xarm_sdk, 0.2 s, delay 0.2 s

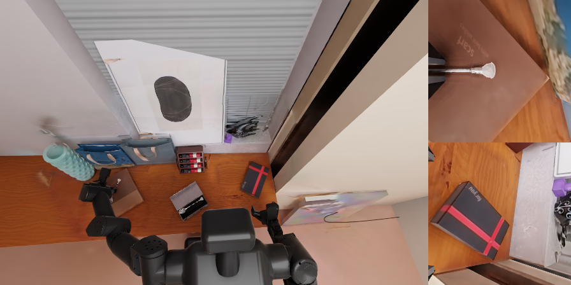R 255 -237 160, 80 10 -59, 14 -99 3, 107. L 395 653 60, 24 -6 -97, -24 -97 0, 14. Camera 52 33 1358, 45 -2 -90, -5 -100 -1
right.set_servo_cartesian([255.2, -236.6, 159.6, 177.2, -53.8, 10.6])
right.set_gripper_position(850)
left.set_servo_cartesian([395.3, 653.0, 60.1, -179.8, -14.2, -13.9])
left.set_gripper_position(114)

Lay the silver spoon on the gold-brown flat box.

left.set_servo_cartesian([396.2, 652.0, 61.1, -179.8, -14.1, -13.9])
left.set_gripper_position(138)
